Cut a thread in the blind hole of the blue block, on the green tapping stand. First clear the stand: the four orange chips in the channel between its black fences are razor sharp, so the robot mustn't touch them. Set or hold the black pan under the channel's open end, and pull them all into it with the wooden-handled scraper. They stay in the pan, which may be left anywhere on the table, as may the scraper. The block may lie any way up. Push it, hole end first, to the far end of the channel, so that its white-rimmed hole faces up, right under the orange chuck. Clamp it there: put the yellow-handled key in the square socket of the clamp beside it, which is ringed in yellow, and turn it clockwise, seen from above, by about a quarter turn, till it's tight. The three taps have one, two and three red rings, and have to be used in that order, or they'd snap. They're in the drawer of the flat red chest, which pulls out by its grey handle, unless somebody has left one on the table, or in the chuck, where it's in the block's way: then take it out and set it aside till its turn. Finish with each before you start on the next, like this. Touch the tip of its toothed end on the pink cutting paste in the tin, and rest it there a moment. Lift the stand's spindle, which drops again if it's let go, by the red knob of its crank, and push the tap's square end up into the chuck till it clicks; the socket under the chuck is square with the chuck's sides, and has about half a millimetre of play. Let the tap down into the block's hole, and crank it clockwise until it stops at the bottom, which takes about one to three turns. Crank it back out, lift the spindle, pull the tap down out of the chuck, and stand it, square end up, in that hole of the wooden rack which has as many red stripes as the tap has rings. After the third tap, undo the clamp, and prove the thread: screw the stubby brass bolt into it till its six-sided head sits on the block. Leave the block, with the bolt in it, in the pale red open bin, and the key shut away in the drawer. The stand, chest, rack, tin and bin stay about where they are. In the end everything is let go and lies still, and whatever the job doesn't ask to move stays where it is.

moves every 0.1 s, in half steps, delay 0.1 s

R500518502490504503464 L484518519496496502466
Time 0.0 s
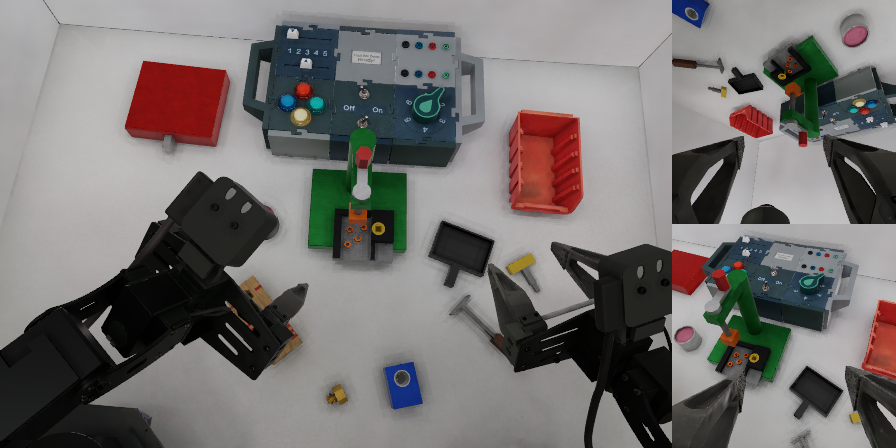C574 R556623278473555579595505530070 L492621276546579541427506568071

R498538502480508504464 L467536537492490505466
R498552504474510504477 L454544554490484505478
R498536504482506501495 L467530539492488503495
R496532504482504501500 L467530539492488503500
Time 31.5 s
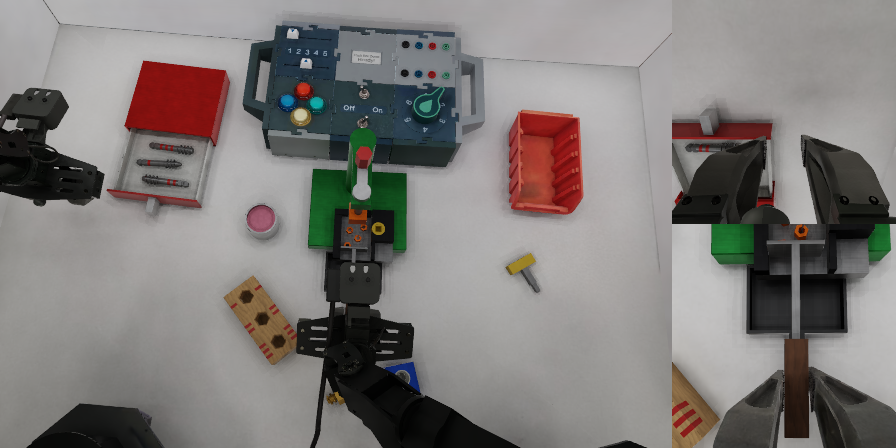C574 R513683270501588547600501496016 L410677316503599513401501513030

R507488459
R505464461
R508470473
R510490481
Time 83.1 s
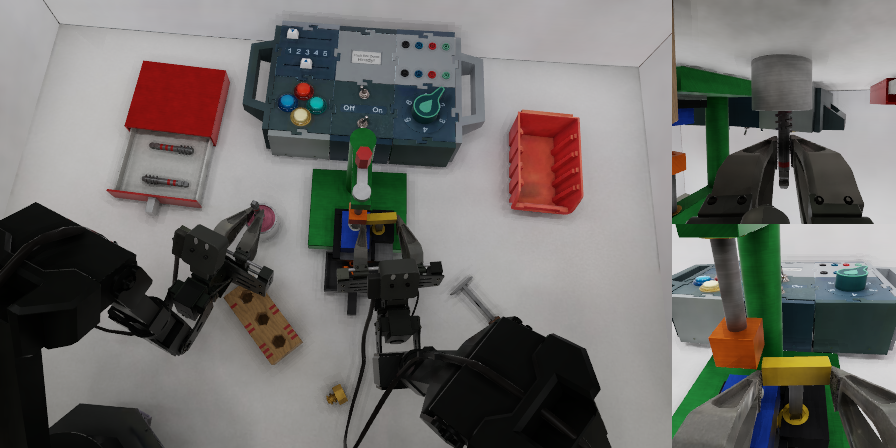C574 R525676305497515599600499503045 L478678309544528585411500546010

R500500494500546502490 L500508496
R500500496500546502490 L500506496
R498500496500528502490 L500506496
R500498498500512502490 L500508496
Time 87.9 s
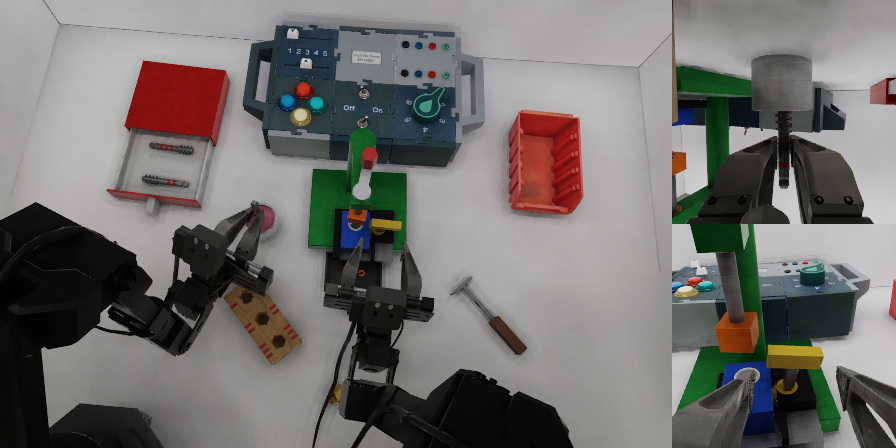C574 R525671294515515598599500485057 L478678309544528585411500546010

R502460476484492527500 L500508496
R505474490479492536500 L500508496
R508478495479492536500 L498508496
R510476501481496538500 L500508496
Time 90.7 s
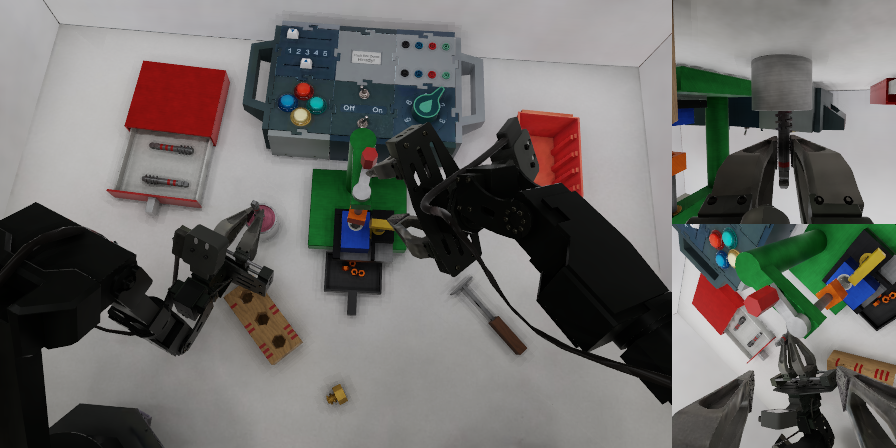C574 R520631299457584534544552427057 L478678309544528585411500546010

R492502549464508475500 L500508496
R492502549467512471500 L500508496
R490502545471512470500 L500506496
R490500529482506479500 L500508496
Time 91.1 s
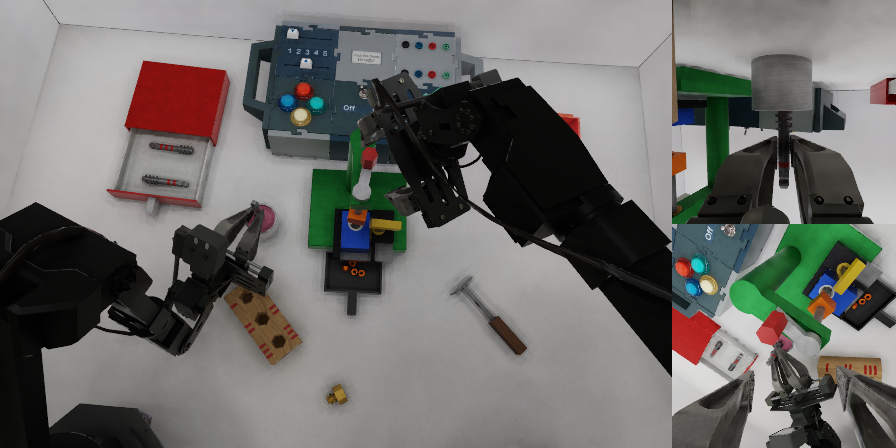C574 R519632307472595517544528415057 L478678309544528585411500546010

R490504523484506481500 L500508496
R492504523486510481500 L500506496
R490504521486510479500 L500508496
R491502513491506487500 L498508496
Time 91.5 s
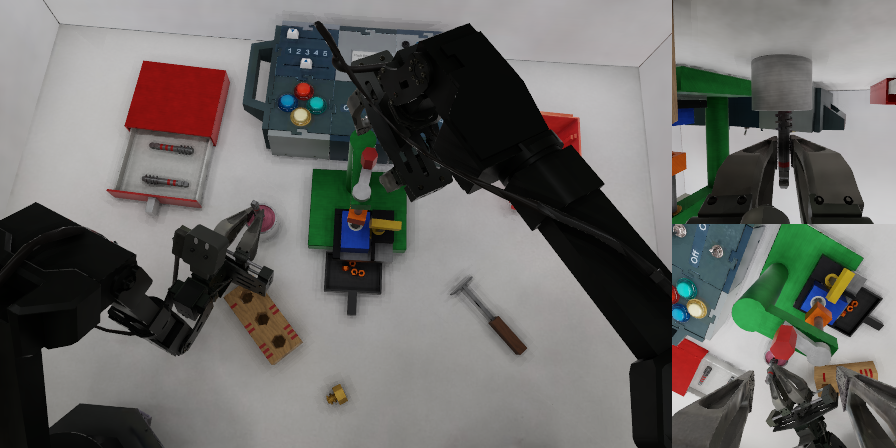C574 R518633311485599508541513410057 L478678309544528585411500546010

R495502512493506489500 L498506498
R495504514495508486500 L500508496
R495506514493508485500 L498508498
R493506513493508485500 L498508496
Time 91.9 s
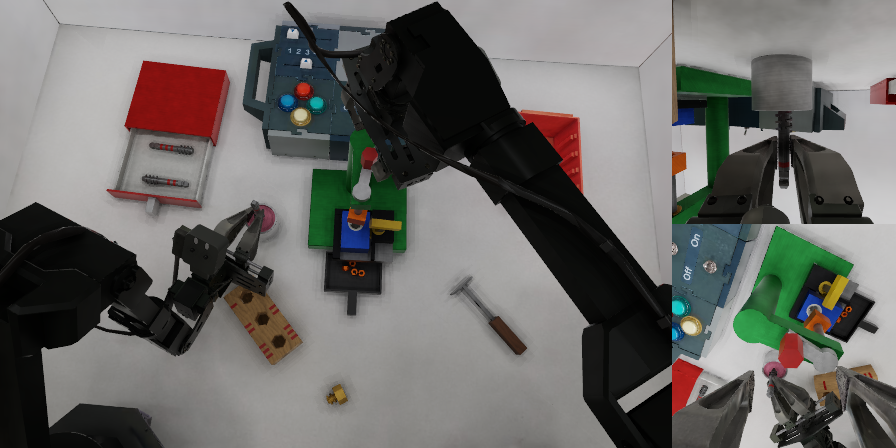C574 R518634313494600503537505407057 L478678309544528585411500546010

R493502509495508488500 L500508496
R495498506498504494500 L500508496
R494494502 L498508496
R498492502 L500508496
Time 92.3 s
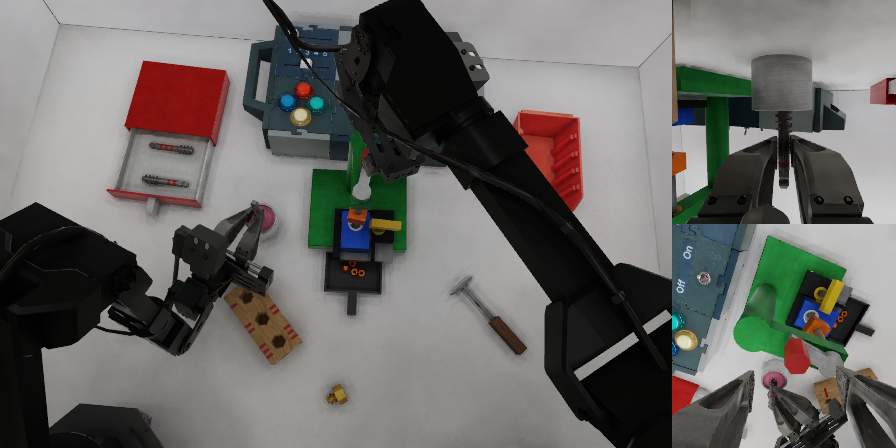C574 R517636314500600500534500406057 L478678309544528585411500546010

R496494500 L498506496
R496494502 L500506496
L500508496
L498508496
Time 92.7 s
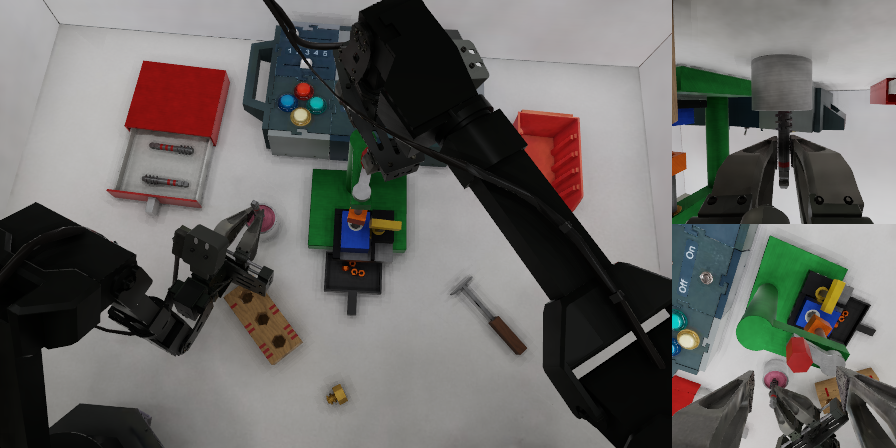C574 R517635315500600500534500406057 L478678309544528585411500546010

L500508496
L500508496
L500508496
R502512500500500500481 L500508496
R504522500500500500481 L500508496
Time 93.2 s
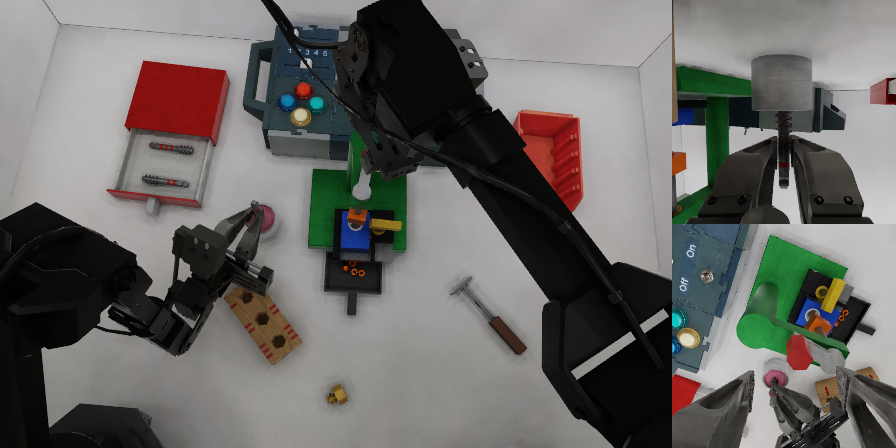C574 R517635315500600500534500406053 L478678309544528585411500546010

R508528497500500498488 L500508496
R512528497 L498508496
R512524497 L498506496
R512522495 L498508496
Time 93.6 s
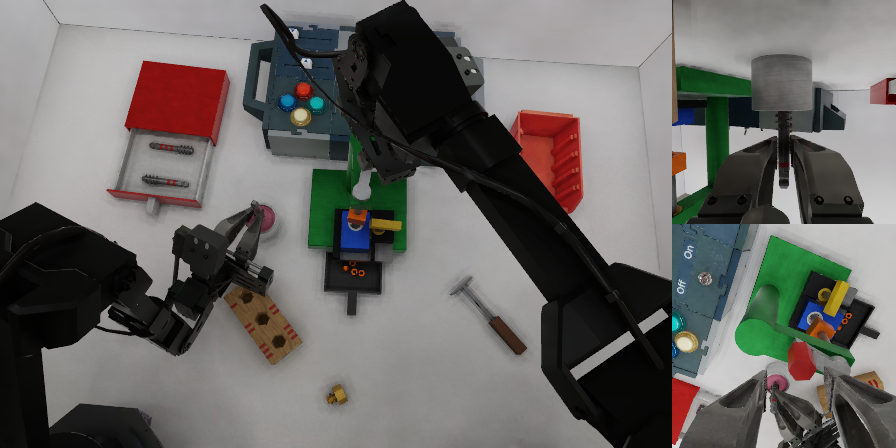C574 R517639315500600501534501406039 L478678309544528585411500546010

R512522495 L500508496
R512518497 L500508496
R512512497 L498506498
R512508499 L500508496
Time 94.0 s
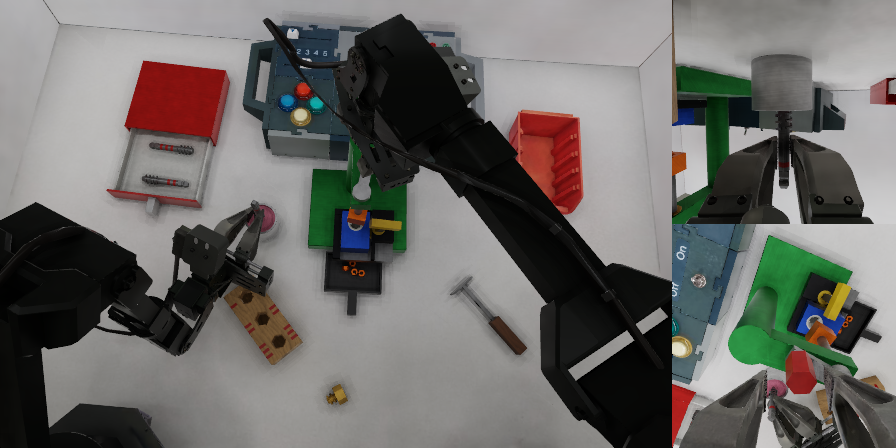C574 R517642315500600501535500406039 L478678309544528585411500546010

R512502499 L500506496
R512500499 L498508496
R512502499 L500508496
R512500499 L498508496
R510498501 L500508496
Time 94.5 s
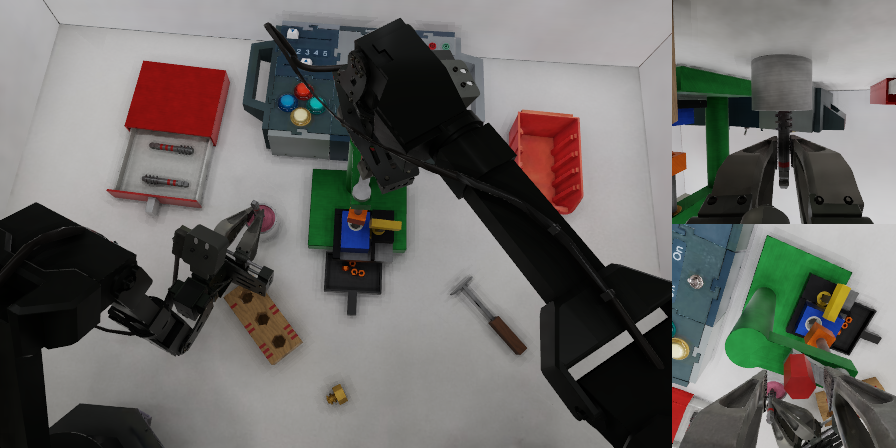C574 R518643314501600500535500406039 L478678309544528585411500546010

R506496502 L498508496
R504494502 L500506496
R502494500 L500506496
R502496500 L500508496
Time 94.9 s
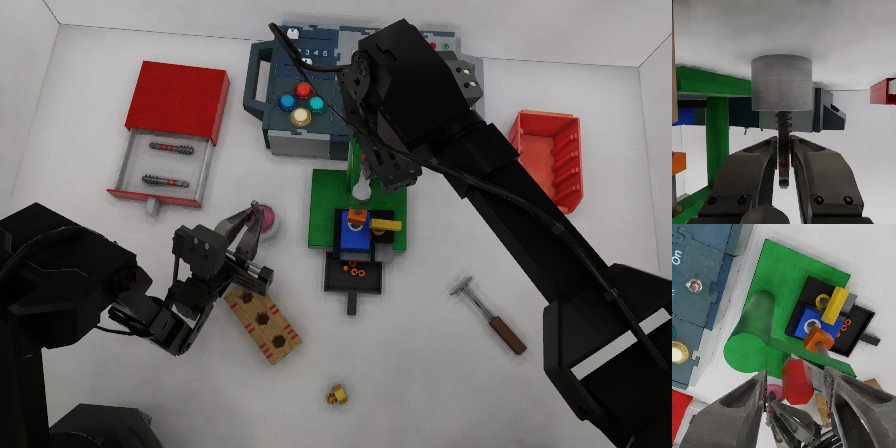C574 R518643314501600500534500406038 L478678309544528585411500546010

L498508496
L500508496
L498508496
R500500500500500500462 L503478494498502500491
R498500500500500500462 L507452493
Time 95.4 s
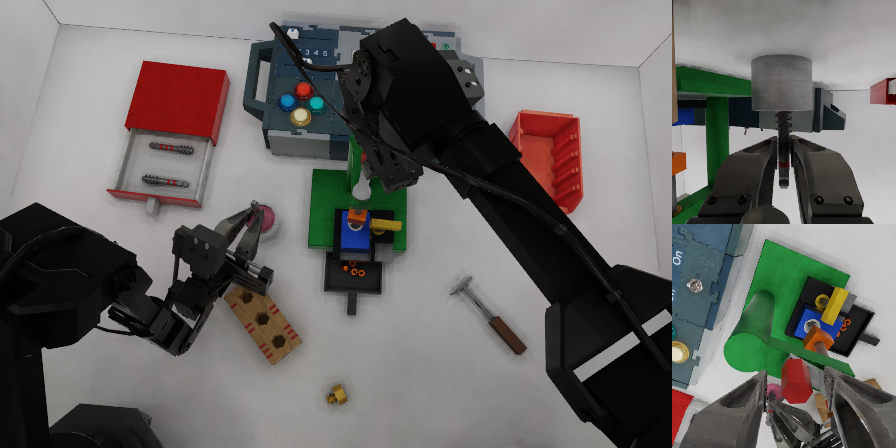C574 R519643314501600500534500406032 L478678309544529585411500546010

R500498500500500500476 L525450486498518500491
R500498500500500500481 L539460483500530498491
R498500500500500502481 L547474480502538498491
R500498500500500500481 L549480480502540498491
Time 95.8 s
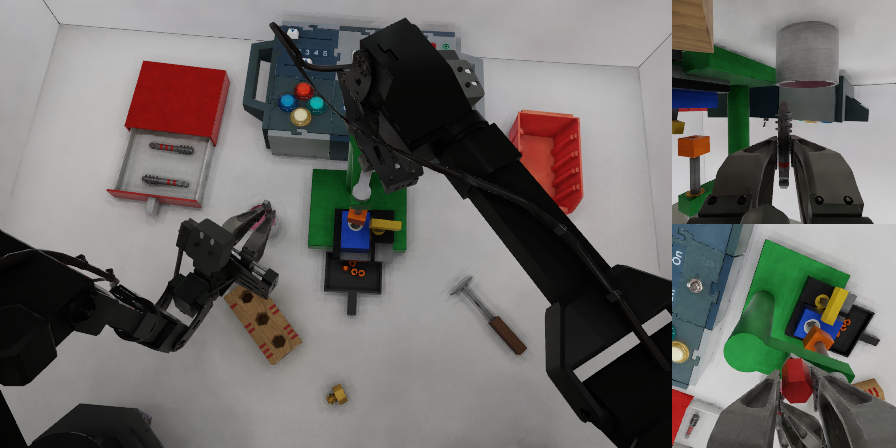C574 R519643314501600500534500406020 L484672307554531578418500557010

R515476493 L553478482502542498491
R531450485 L557476483504542498491
R527456486 L536478493504526496491
R526452478 L536476495504526496491
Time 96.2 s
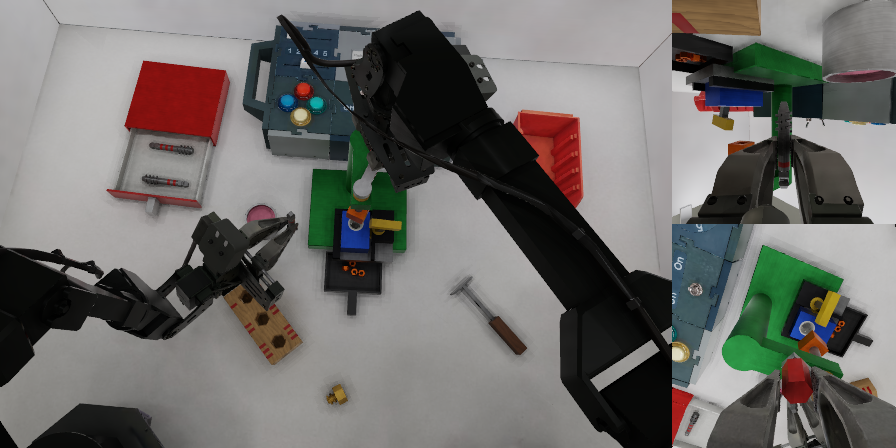C574 R521638313501600500534500406020 L493671302572532562434501575010

R522450472 L540478493504530496491
R520456474 L530478498504524498491
R509474485 L534478499504524496491
R502492494 L538478501504528496491
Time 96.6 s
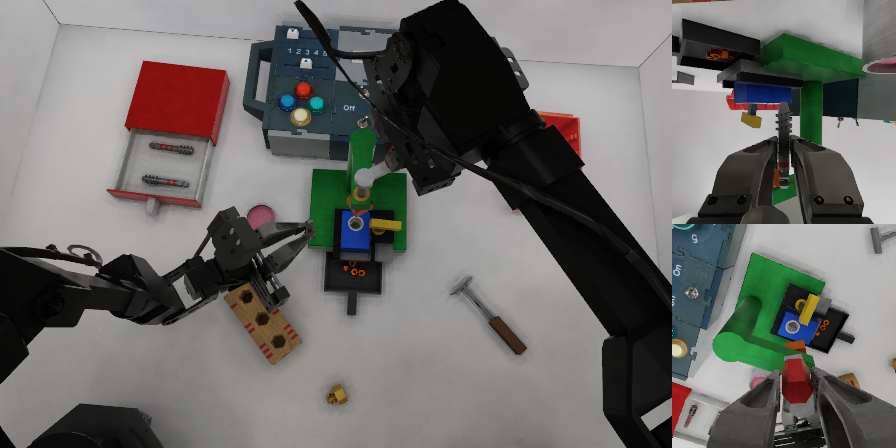C574 R525630309501600500534500406020 L500671299582531548449501586010

L532480503504524496491
L525486510504512498491
L521492514
L521494516
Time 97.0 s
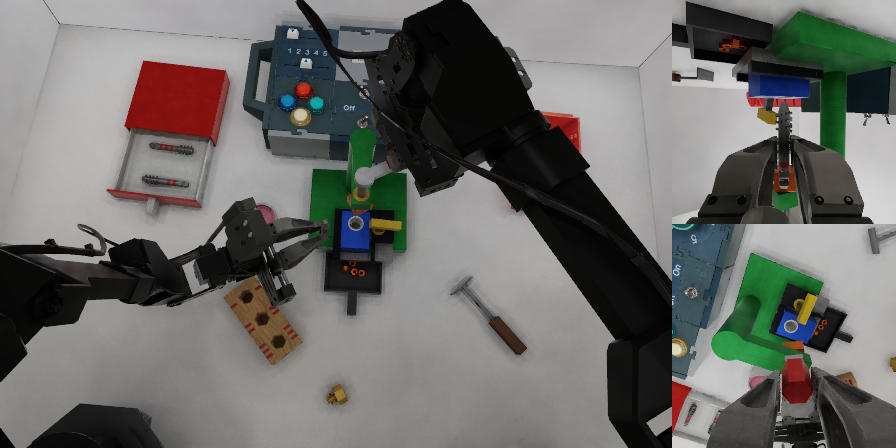C574 R525630309501600500534500406020 L505669299587530539459500591010

L521496510
L521496510
L519496510
L517496511
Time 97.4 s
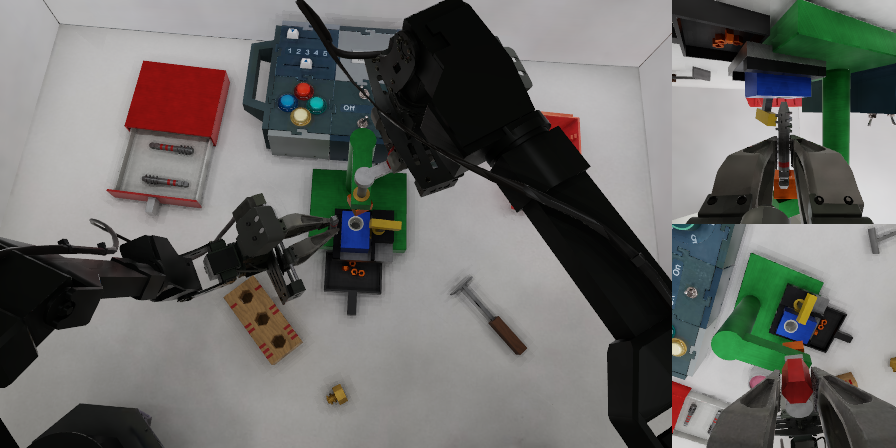C574 R525630309501600500534500406020 L509669300587530539459500591010

L517494511
L511496509
L505494508
L502494506
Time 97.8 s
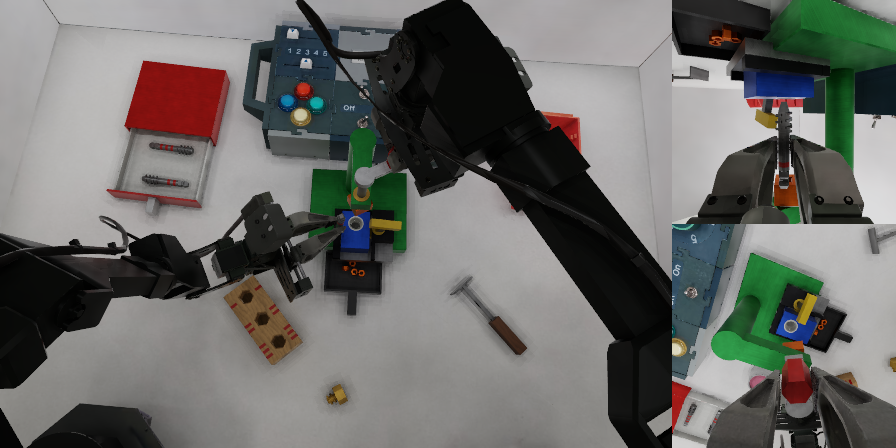C574 R525630309501600500534500406020 L510670301587530539459500591010

L502492506
L502494506
L500492506
L502492504
L502494504
L500494504
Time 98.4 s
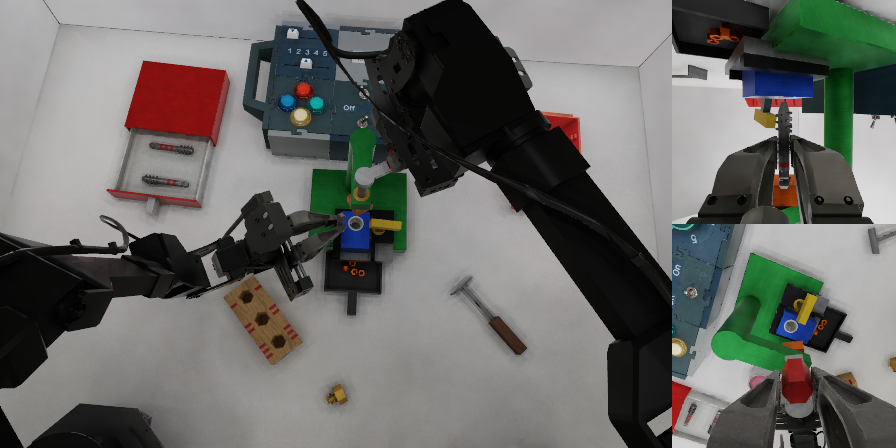C574 R525630309501600500534500406020 L510670301587530540458500591010

hold
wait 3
L506502503
L512506505500500498491
L517506507
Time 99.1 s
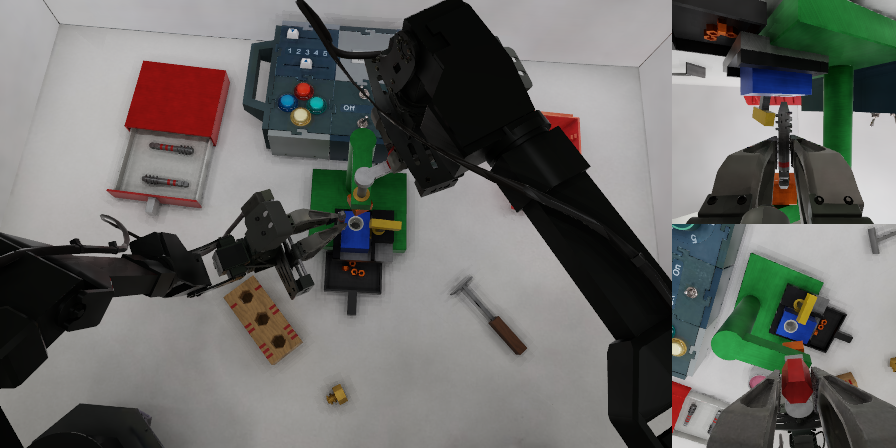C574 R525630309501600500534500406020 L511669302587529540458500591010

L518508505
L518508505
L516510505
L514510505
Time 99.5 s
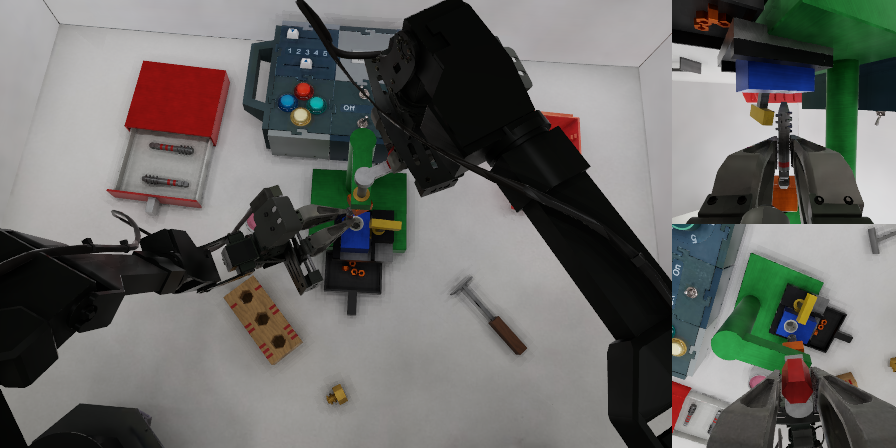C574 R525630309501600500534500406020 L514668303587527540458500591010

L516510505
L510512503
L508510499
L502508500
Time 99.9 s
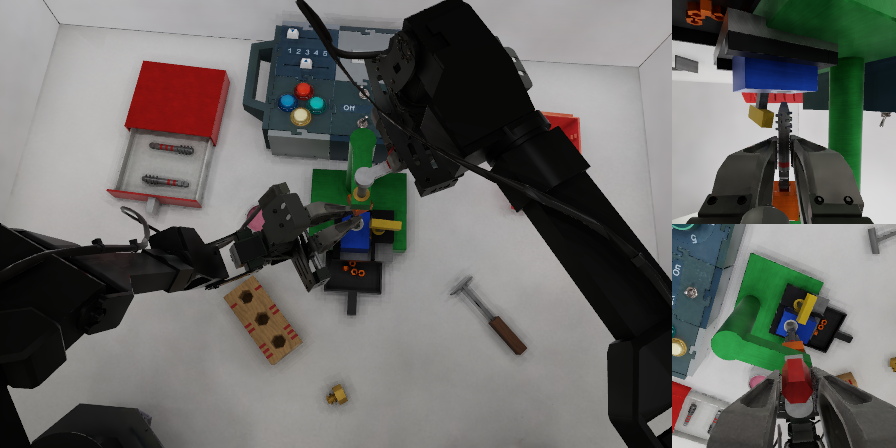C574 R525630309501600500534500406020 L517669304587527540458500591010

L500508500
L498510500
L500508498
L500508498
hold
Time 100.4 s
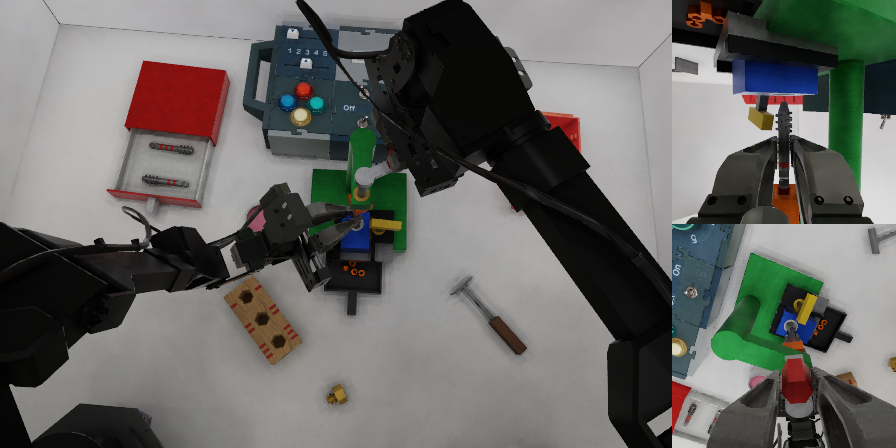C574 R525630309501600500534500406020 L517669305587528540458501591010

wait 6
L502498502
R500502500
R502504500
R500510500
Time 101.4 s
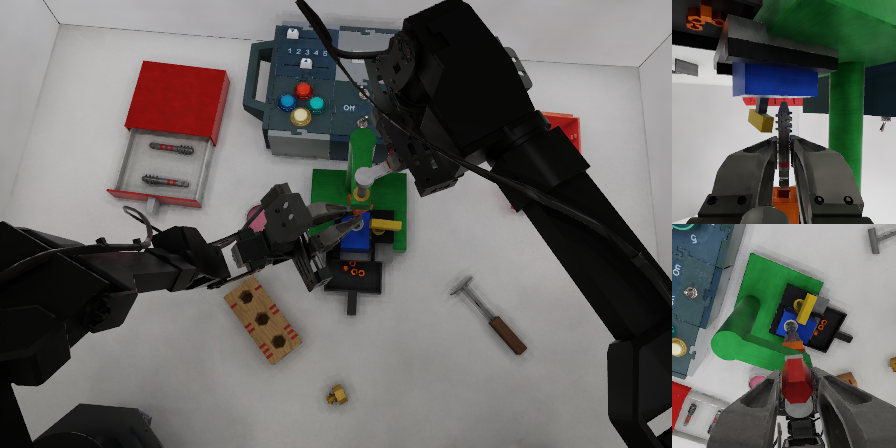C574 R525630309501600500534500406020 L517670305587529540458501591010

R500512500
R500516500
R500520500
R500522500 L500498500
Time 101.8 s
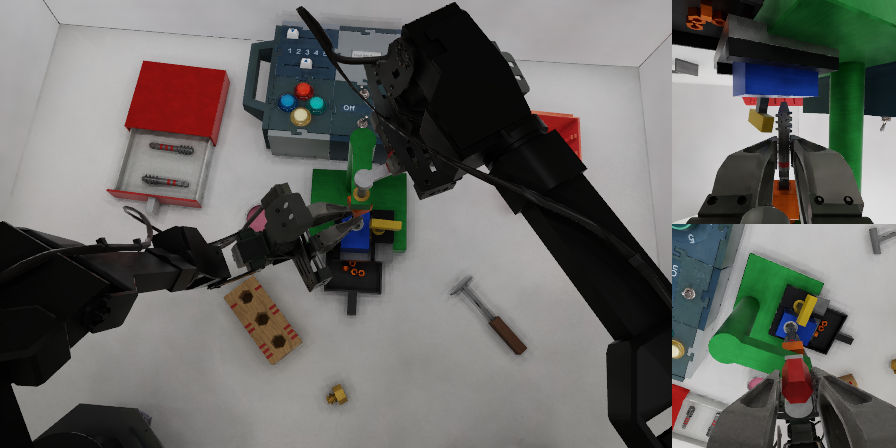C574 R525632309501600500534500406020 L517670305587529540458501591010

R500524502 L500496500
R498524502 L500490502
R500524500 L502486500
R498518504 L502486502
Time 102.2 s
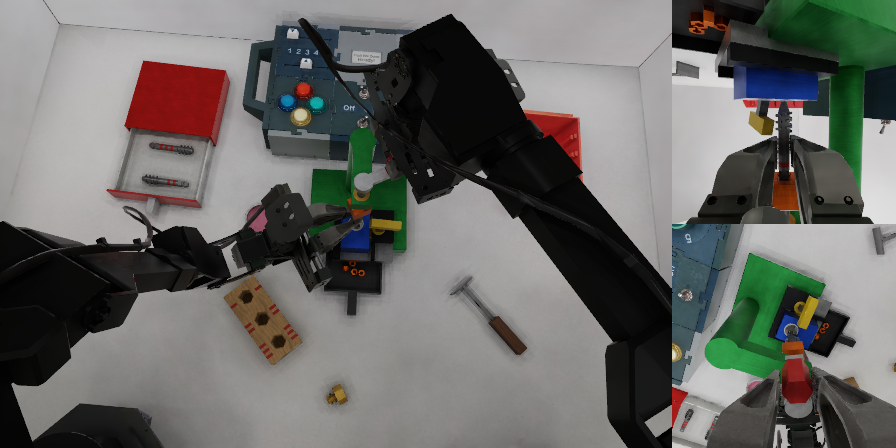C574 R525635309501600501534500406020 L517670304587530540458501591010

R495512508 L502486502
R498512502 L502486502
R502510494 L502488500
R501510492 L502488500
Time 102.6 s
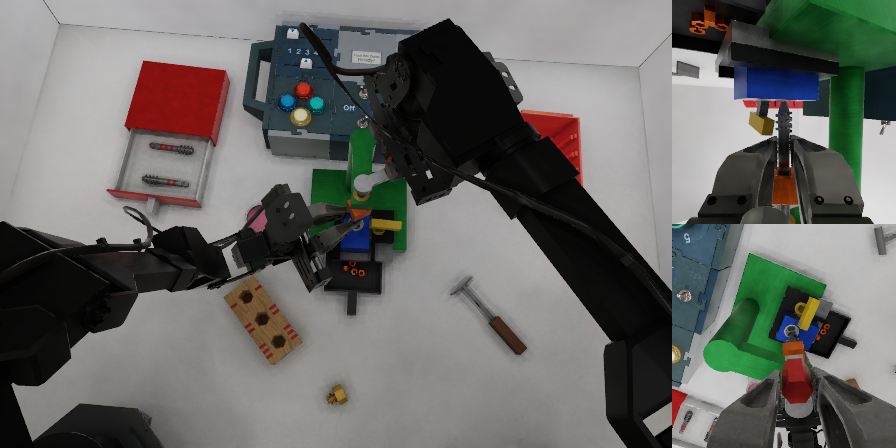C574 R525636309501600501534500406020 L517670304587530540458502591010

R502506498 L502486500
R498504504 L502488500
R498500502 L500488502
R498492502 L500492498
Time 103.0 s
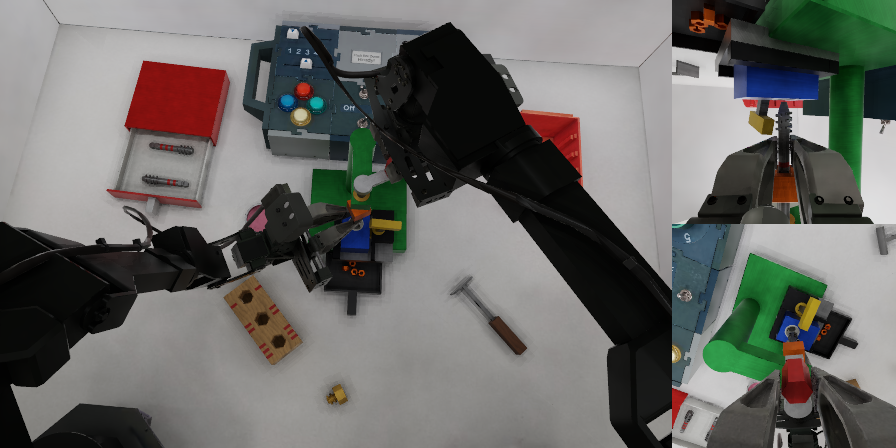C574 R525636309500600501534501406020 L517670304587530540458502591010

R500494502 L500494502
R500492502
R498496502
hold
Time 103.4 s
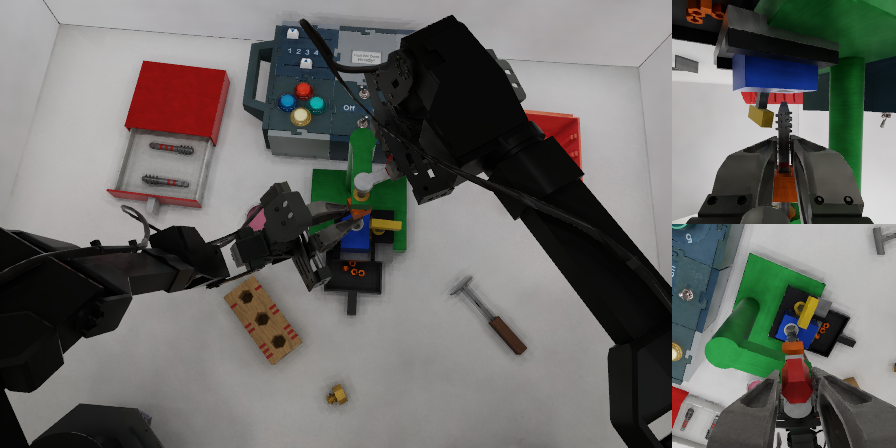C574 R525634308500600501534501406020 L517668305587528540458501591010

R498500504 L500504500
L500504500
R498504502 L500506502
R498504504 L500510498
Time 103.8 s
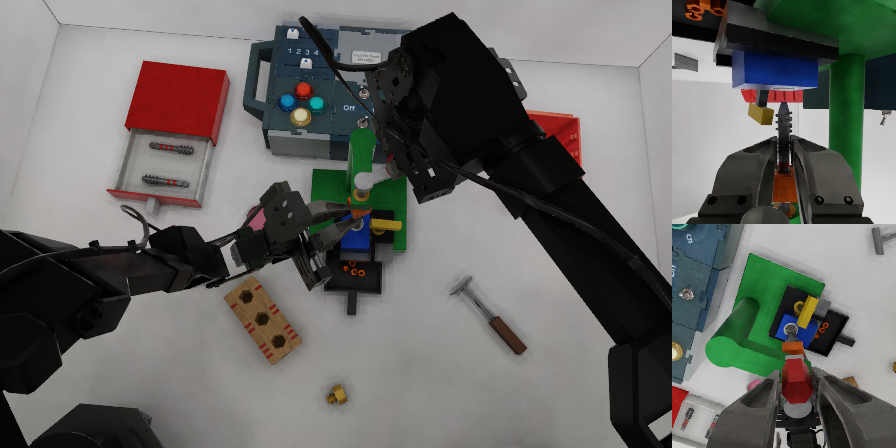C574 R525634309501600501534501406020 L517668305587528540458501591010

R498504502 L500508500
R498504502 L498510500
L500510500
R500504500 L500508500
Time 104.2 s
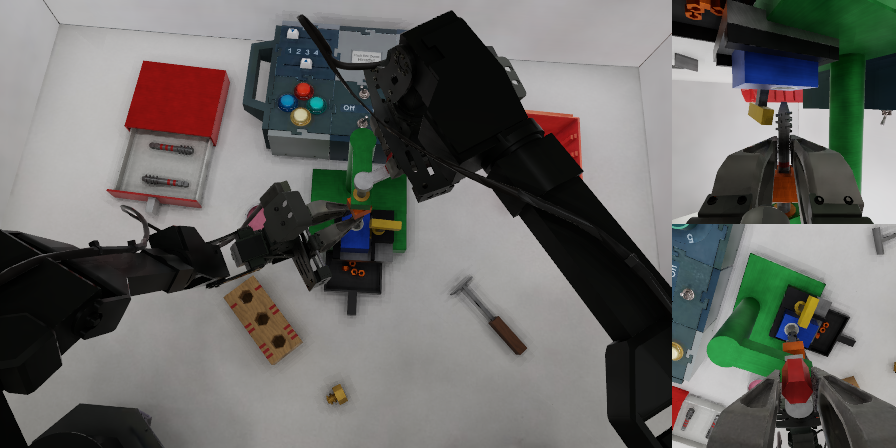C574 R525634309501600501534500406020 L517668305587528540458501591010

L500508500
L500506502
L500508500
L500506500
L500504500
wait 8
L500502500500500498518
L500504502500500498518
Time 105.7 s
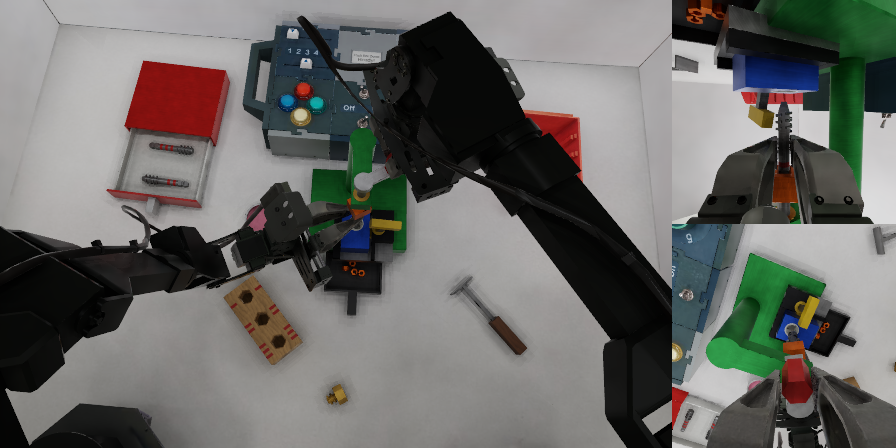C574 R525635309501600500534500406020 L517669305587528540458501591012

L498504500500500498514
hold
L469502487
L442500475
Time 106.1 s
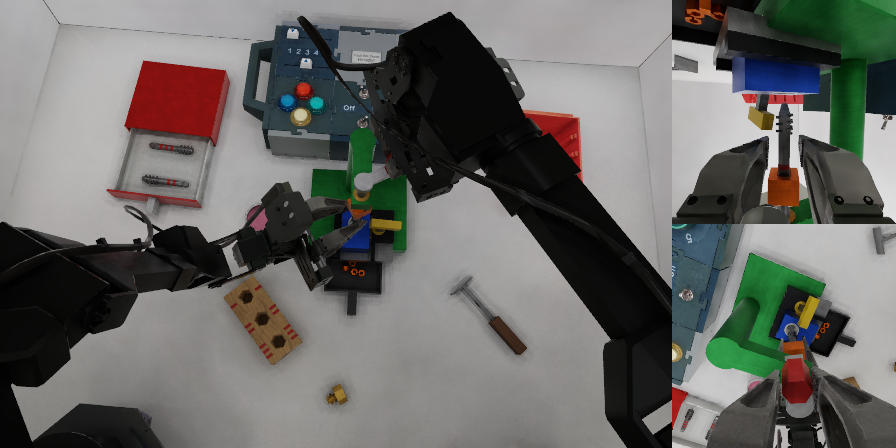C574 R525635309501600500534500406020 L517669304588527539459501591025

L444504478
L442496481
L446492476
L444492475
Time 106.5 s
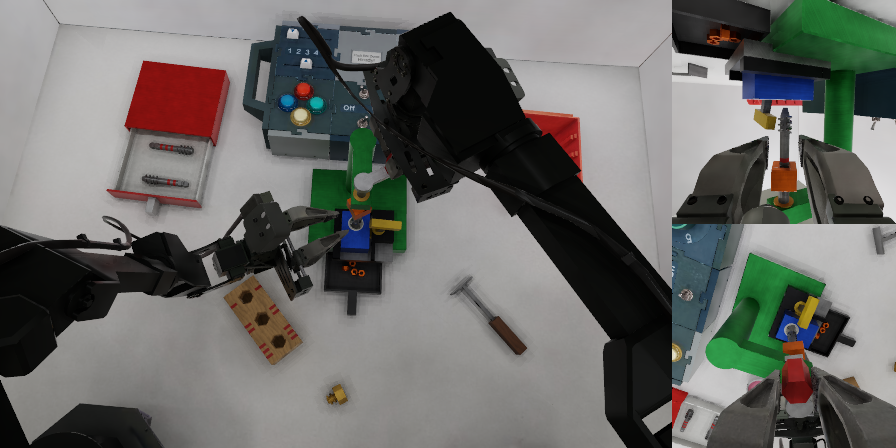C574 R525635309501600500534500406020 L510670301588528539459502591025

L459492487
R500508500 L477494490
R500518500 L489494493
R500522502 L489494493
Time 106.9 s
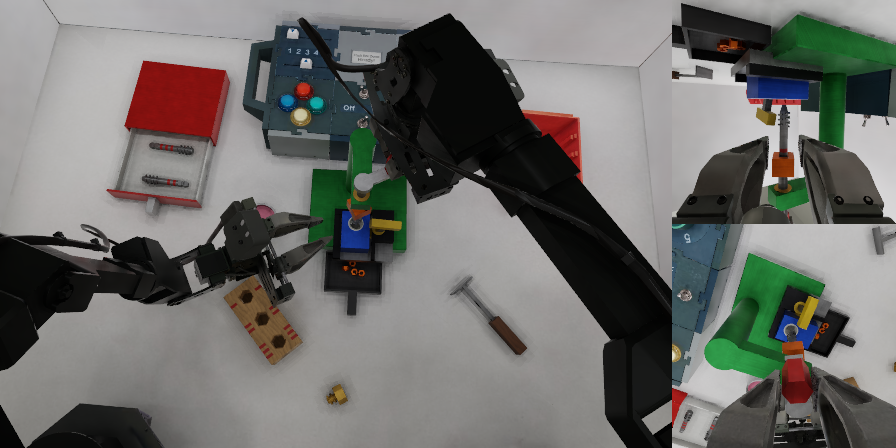C574 R525635309501600500534500406020 L505670299588527539459502591025

R498524500 L490494495
R498522502 L490494495
R498520502 L492494499
R498522502 L496496500
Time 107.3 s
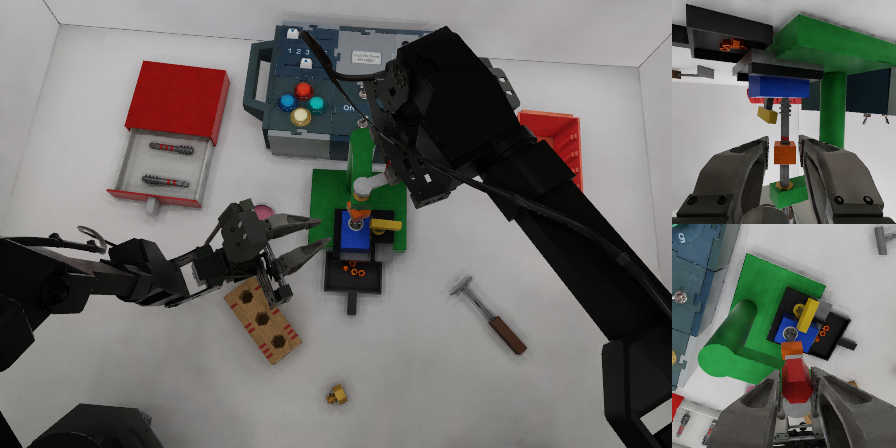C574 R525638308501600500534500406020 L504669299588527539459502591025

R498524504
R498522504
R498516504
R498516502
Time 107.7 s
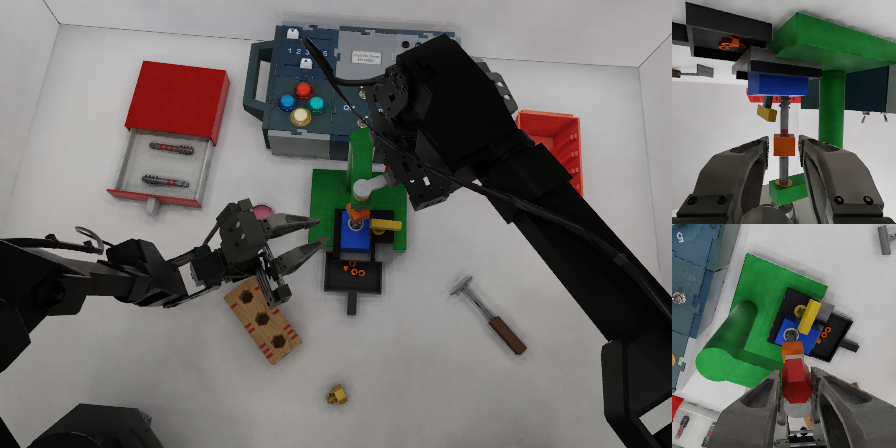C574 R525640309500600501534501406020 L504669298588527540459501591025

R500516502
R500516502
R500516502
R500516502
R498516500
R500516502
R498516500
R488514473
R475510446
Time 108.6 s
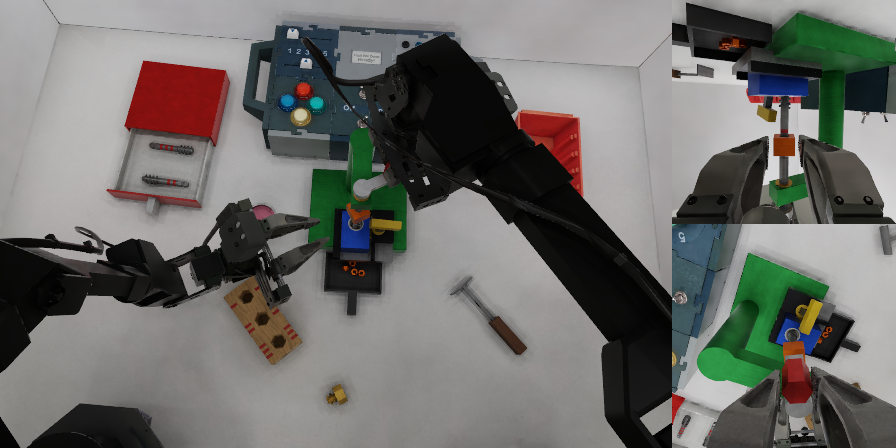C574 R525640308500600501534501406020 L504669298588527540459501591025

R471508438
R454512430
R437510421498494500490
R436510435498492502490
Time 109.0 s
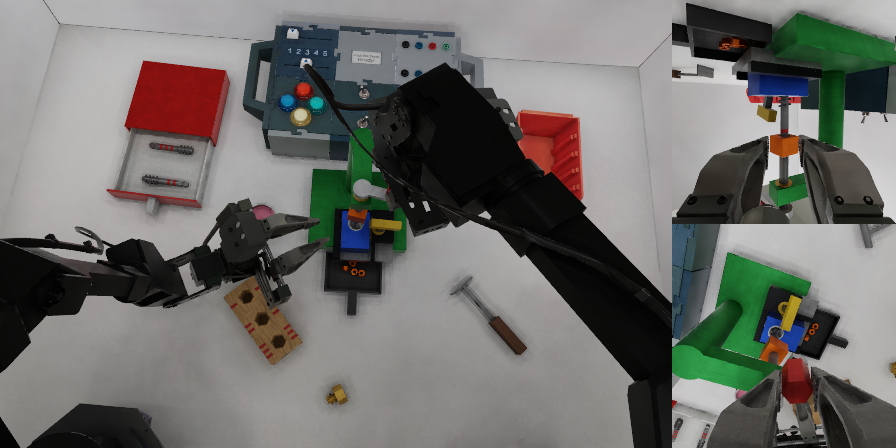C574 R525640300501600501530500405020 L504669298588527540459501591025

R427510444498490502490
R434508455
R441510469
R432510475498494500490
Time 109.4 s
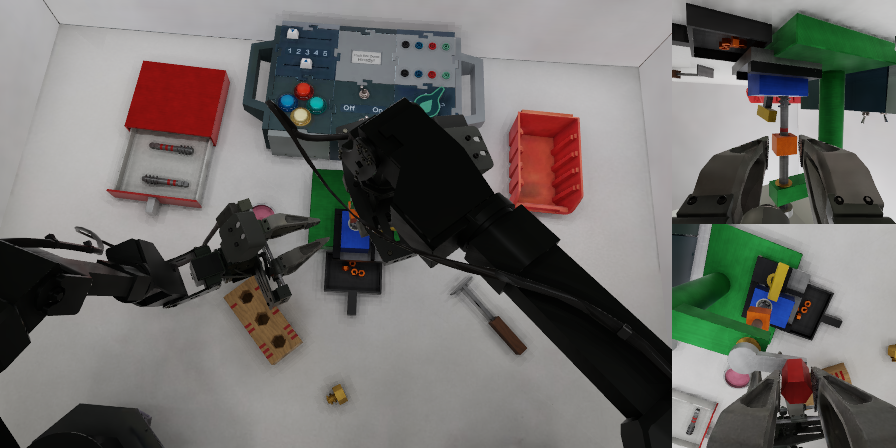C574 R517640295500600503530502405020 L504669298588527540459501591025

R431510496496490500490
R441510517496490500490
R461510541496492498490
R481510562496494500490
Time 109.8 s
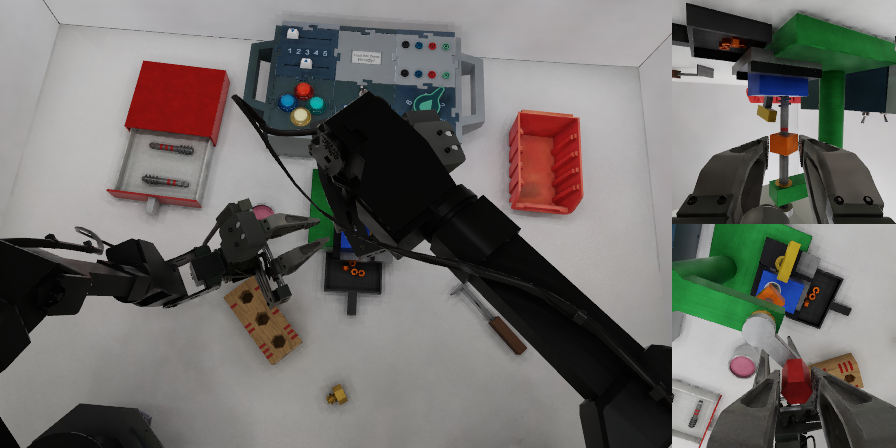C574 R510640297500600502532501405020 L504669298588527540459501591025

R492510551
R515510563
R534510577
R542512573
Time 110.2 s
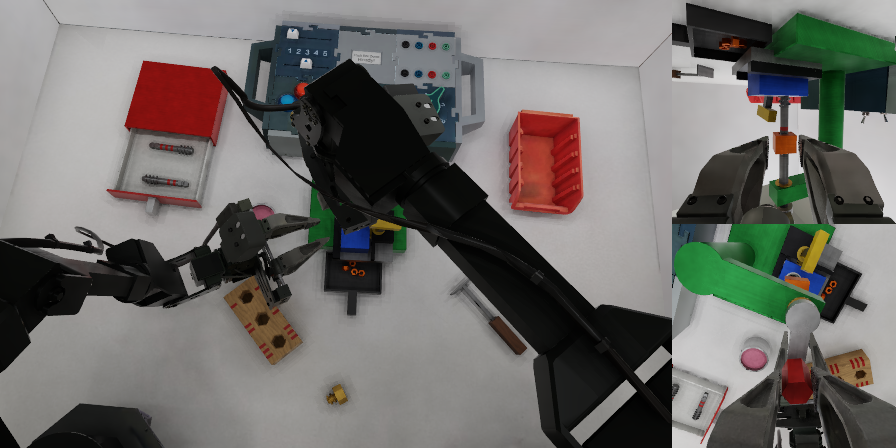C574 R506641305498600500537500407020 L504669298588527540459501591025

R561510579502508496490
R579508584502508494490
R574510566500508494490
R570508548500506496490
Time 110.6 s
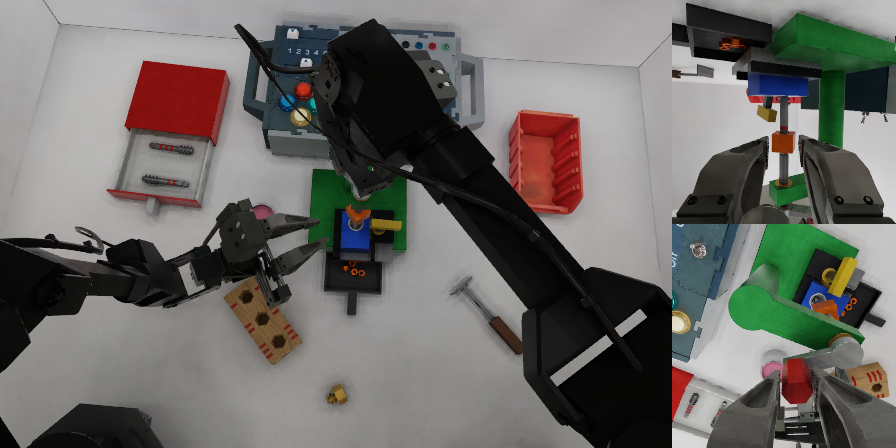C574 R513641314499600500536500407020 L504669298588527540459501591025

R547508536
R554510528
R565508515504508500490
R559510491504508498490
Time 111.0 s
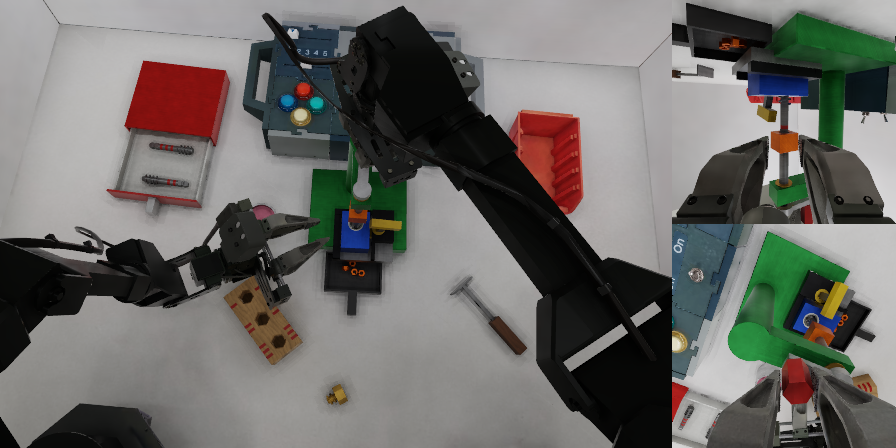C574 R518641314500600498538498407020 L504669298588527540459501591025

R546510470504508498490
R524510448504506498490
R500510432
R489510445
